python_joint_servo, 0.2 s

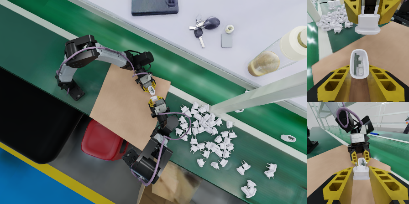R joints 14 107 25 63 -55 -16, 307 -94 95, 33 93 -18, 94 -33 0, 31. L joints -28 127 72 -2 57 55, 337 -26 31, -14 -88 -46, -99 17 -2, 28. Camera 198 -199 967, 11 11 -99, 75 -67 0
right.servo_j([0.238, 1.869, 0.435, 1.104, -0.966, -0.279])
right.gripper.move(0.031)
left.servo_j([-0.491, 2.225, 1.251, -0.037, 0.998, 0.960])
left.gripper.move(0.028)

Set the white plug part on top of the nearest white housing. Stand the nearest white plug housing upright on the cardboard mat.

right.servo_j([0.333, 1.926, 0.534, 1.090, -0.868, -0.221])
right.gripper.move(0.025)
left.servo_j([-0.494, 2.224, 1.251, -0.059, 0.987, 0.947])
left.gripper.move(0.022)
